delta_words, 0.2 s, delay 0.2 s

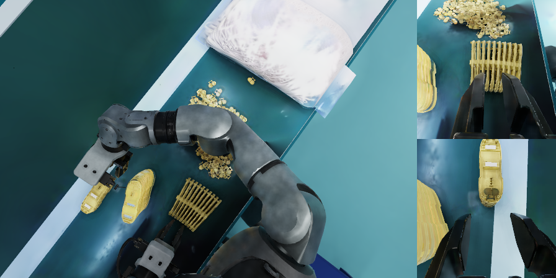R -224 700 21, -32 82 -47, -83 -1 55, 42. L -70 687 -106, 46 51 73, 85 0 -53, 17. Camera 759, 0 99 13, 100 0 0

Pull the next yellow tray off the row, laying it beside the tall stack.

R right 15 up 5 away 23 tipnear 2 tipleft 2 open 1 L right 0 tipaway 0 open 1
